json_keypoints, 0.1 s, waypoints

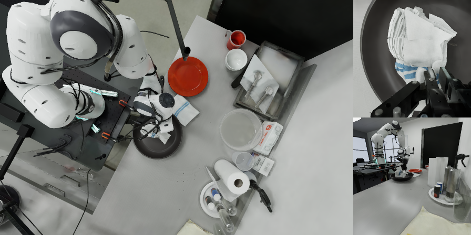R 368 49 95, -2 -43 -90, -1 90 -43, 14. Camera 454 127 1080, -2 3 -100, 89 46 0
{"arm": {"points": [369.8, 100.6, 202.9, 368.0, 34.0, 101.8, 367.5, 64.4, 87.3]}}

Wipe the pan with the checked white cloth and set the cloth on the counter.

{"arm": {"points": [377.6, 123.8, 186.9, 376.2, 65.5, 81.6, 376.5, 84.1, 73.2]}}
